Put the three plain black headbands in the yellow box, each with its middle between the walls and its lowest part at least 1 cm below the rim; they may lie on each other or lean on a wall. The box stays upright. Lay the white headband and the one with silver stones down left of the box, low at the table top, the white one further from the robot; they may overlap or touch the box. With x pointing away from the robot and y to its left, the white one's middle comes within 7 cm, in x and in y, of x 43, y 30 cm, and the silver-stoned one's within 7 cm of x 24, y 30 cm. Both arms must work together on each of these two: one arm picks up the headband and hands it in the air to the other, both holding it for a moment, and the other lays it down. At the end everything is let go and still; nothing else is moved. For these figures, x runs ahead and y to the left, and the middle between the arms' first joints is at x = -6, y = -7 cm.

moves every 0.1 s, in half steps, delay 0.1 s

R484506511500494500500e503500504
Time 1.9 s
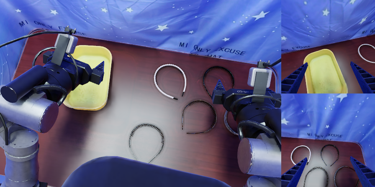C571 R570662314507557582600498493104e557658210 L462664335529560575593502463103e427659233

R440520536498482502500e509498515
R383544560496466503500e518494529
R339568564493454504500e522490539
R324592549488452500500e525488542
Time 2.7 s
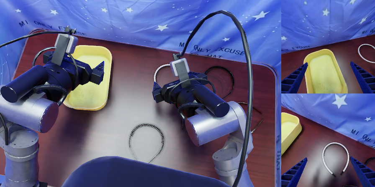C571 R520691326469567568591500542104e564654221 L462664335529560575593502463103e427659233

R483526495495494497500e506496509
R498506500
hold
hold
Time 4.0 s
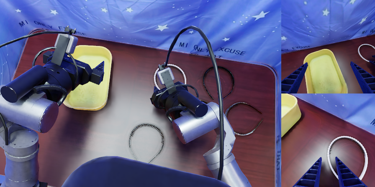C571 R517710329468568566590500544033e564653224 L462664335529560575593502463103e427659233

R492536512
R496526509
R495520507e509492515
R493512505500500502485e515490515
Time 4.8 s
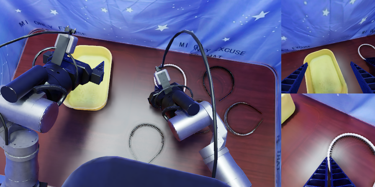C571 R516717331468568566590500544003e564652229 L462664335529560575593502463103e427659233

hold
hold
hold
R498478500
R498458498
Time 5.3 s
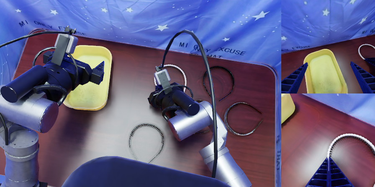C571 R515716331468569565590500544003e564652228 L462664335529560575593502463103e427659233

R480436490
R463428477
R451438471e503500495
R453452470e504498499
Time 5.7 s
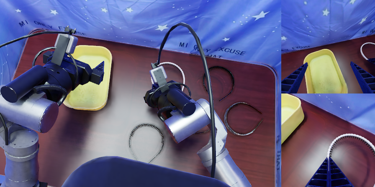C571 R509703327468568566590501543003e564652227 L462664335529560575593502463103e427659233

R474478483
R489490496
hold
hold
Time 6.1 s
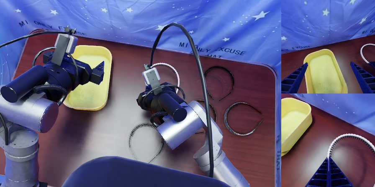C571 R506701325468568565590500544003e565652227 L462664335529560575593502463103e428659234

R486492491500492500497 L514514499496504501460
R472486481500482500497 L526530499492510502460
R463480477502472500497 L538540497491514504460e464490523
R460478475502468500497 L540542498489516506461e451486532
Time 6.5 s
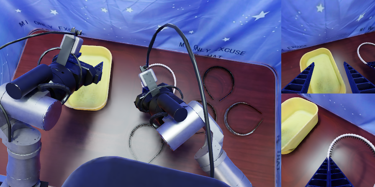C571 R501699322460569561584501554003e567651229 L466669335532563571591501458059e426658236

R463478477502468500497 L542546496487520507473
R468482480502468500497 L538542499487518505489
R482490489500480500497 L522526500493510504500
R493494495500480500497 L518518500493512505500e476486531
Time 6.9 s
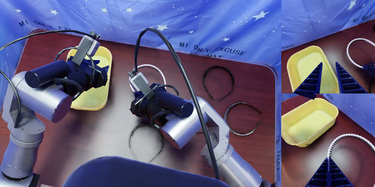C571 R495695318448568552572500570003e572647233 L473677334537569562585500448033e421656242

R493498493500472500497 L520522498489516506500e470480543
R498498498502468498497 L515518501489518508500
R495498497502468498497 L510512498489518508500
R498496498500468500497 L506508501491516508500
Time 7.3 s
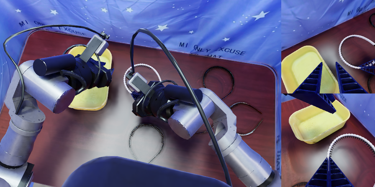C571 R493694316438568539553500585003e575642238 L477680333541576551578500438033e418653249

R495496497500468500497 L507508503493512505500
R498498500502476498497 L506510501496506503500
R495500497500482498497 L506510501
R495498495498490500497 L508510500
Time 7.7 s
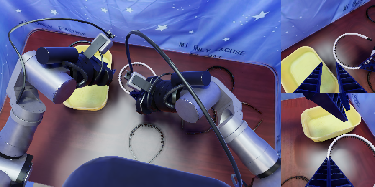C571 R491694315432568527536500593003e576638243 L478682333541578547575500434033e418652252

R493496495 L510510498
R491496494 L510510498
R489496494 L508510500
R488496492 L508510498
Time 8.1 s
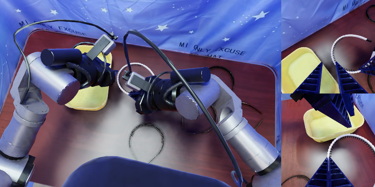C571 R490693314431568526535500594003e576638244 L480683333542578547575500433033e419652252

R490496492 L508510498
R493498493 L506506499
R497500496 L502504500
hold
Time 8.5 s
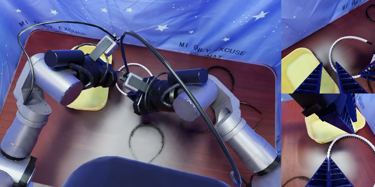C571 R489692314431568526535500594003e575638244 L481684333542578547575500433033e420652252

hold
L507510503
L512520508
L512520508500502500500
L507512507
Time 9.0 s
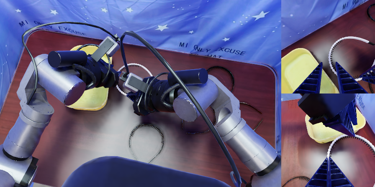C571 R489692313431568526535500594003e575638244 L482687334542578546574500433033e421653252

L507510507500504500500
L507510507
L507510507
L507510505
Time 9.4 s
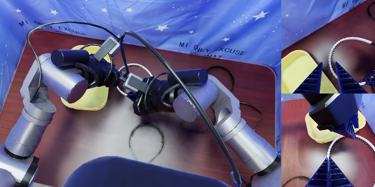C571 R489692313431568526535500594003e575638244 L483690336542578546573500432033e421653253

L507512505e494496503
L505512505e493496505
L501506504
L503506506502500500485
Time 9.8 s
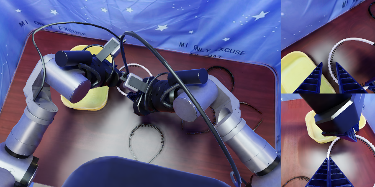C571 R489692313431568526535500594003e575638244 L484692336542578546573500432033e421652253

L505508507502500500485
L503508504500500500491
L502502500500500500481
L502498502500500500482
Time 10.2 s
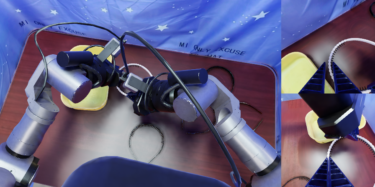C571 R489692313431568526535500594003e575638244 L485693337543578546573500432008e421652253

L500498502500500500493
hold
hold
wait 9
R500500500500500500521
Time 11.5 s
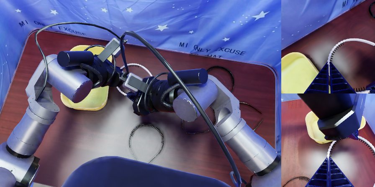C571 R489692313431568526535500594003e575638244 L485693337543578546573500432005e421652253

R500500500500500500521
R498500500502500500516
L503504495
L503504495
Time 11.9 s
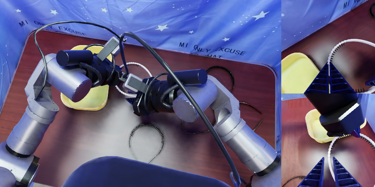C571 R489693313431568526535500594023e576638244 L484692338542578546574500432005e421652254

L503504495
L501502496
R510480498
R521464494
R535458491500504500500 L482486500500492500497
R542462488500508500500 L461470499500484500497
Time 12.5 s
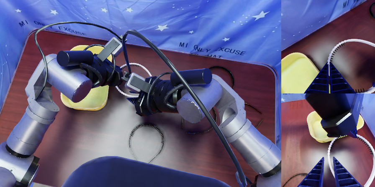C571 R492687312432568526536500593023e580637242 L484692337542578547575500434005e421652253

R552476486500522500509 L441468501500474502497
R558486486502534500509 L431476501500468502497
R557498481502536502505 L429484500502468500497
R555502481502536502500 L427490500502468500497
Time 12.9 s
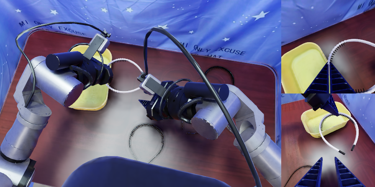C571 R504684309439568541555500583031e587637232 L471687337531578555587501451005e419653249

R555508481500538500500 L426496498500468500497
R556508483500538500500 L429496500500468500497
R558512483500538502500 L427498500500466500497
R558512483500536502500 L426500498500466500497
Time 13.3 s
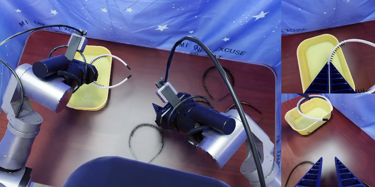C571 R516686306452567557576500564031e589641218 L455686338516578561596501473005e417654244

R558512483500538500500 L426500498500466500497e487500484
R558512483500538500500 L426500498500468500497e486498489
R555512481500538502500 L424498499500468500497
R558512483500538500500 L424500499498466500497
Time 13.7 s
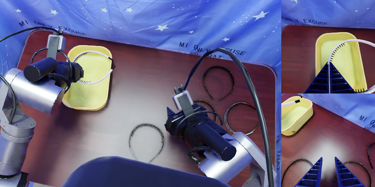C571 R529689303470567568591500541031e586645205 L440686337502578563600500497005e416655241

R555512481500538500500 L426500498500466500497
R558512483500538502500 L427500500500466500497
R558514483500538502500 L426502496498466500497e490496502
R560514482500540500500 L426502498498468500497e487494505
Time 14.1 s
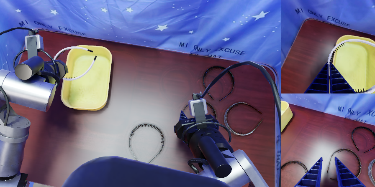C571 R541691300490567574599500514031e579649195 L425686337487578561598500522005e415655240

R557514481500540500500 L425500501500468500497
R558514483500538500500 L425502501500466500497
R558514483500538500500 L431516499500466500497
R560514482500540500500 L437530500500466500497
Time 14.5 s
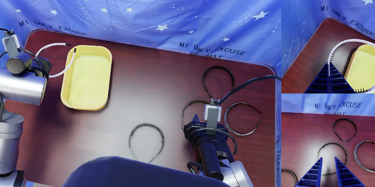C571 R553693297511566574599500485031e570652188 L410687337472578556590500544005e415655240

R559516480500540500500 L451548499500468500497
R559516480500538500500 L465560501500468500497
R559516480498538500500 L484570499498472498497e512502510
R562516482500540500500 L496572501498478498497e506500511
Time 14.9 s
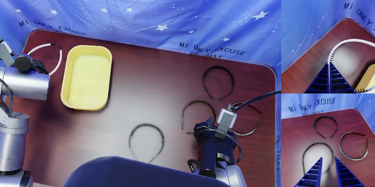C571 R565696293531566568591500458031e562654186 L403699336461578548577499564004e418655241

R562516482500540500500 L496560501498490502497
R561518480498540500500e498506519 L500552500
R560514482500540500500e511504526 L500534500
R558510486502536498500 L497522496e485496499
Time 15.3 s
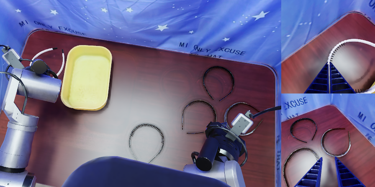C571 R578699289550566556575500433031e558656189 L402709337458578546574500567004e419655242

R554512485500536498500 L498514498e482494500
R550510486500534498500e510504533 L496514499
R535508491500524500500e530500529 L498510500
R529504494500516498500 L498510498
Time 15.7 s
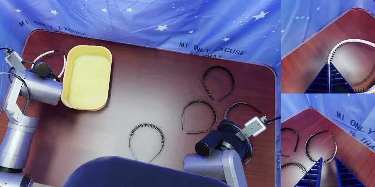C571 R588702286562566543557500418031e558657194 L402712337458578546574500567004e418655242

R526504495500514500500 L498508500
R526504495500514500500 L498508500e488496500
R516502497500508500500e523496514 L498506500e486494501
R512502498e532494508 L498506500
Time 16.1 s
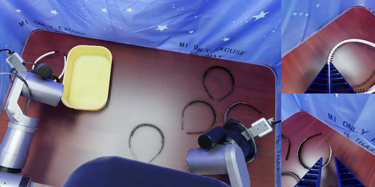C571 R592703285565566538550501413031e561657196 L402713337458578546574500568004e417655242

R512500500 L498508500
R512502498 L498508498
R510502498 L498506498
R507502496 L498508498
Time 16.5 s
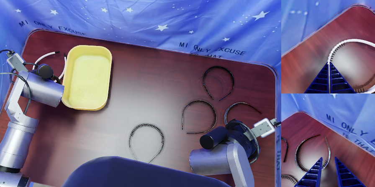C571 R593703285565566538550500414031e564656197 L402714337458578546574500567004e416655242

R504500499e515496505 L498512500
Re517496505 L500512498
L500506500500500500517
L500500500500500500517e490496502
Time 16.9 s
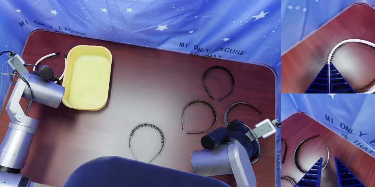C571 R594703284565566538550500413031e566655197 L402716337458578546574500567007e416655242

L498500500500500500512e490496502
hold
hold
hold
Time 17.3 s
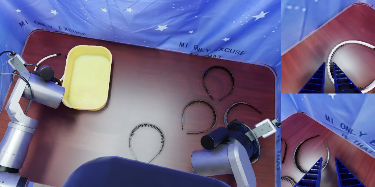C571 R594703284565565538550500413031e566655197 L402716337458578546574500567019e416654242

hold
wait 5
R505518503500502500500 L504488497500500500505
R511536506500504500500 L505476495500500500505
R514546508 L507464495
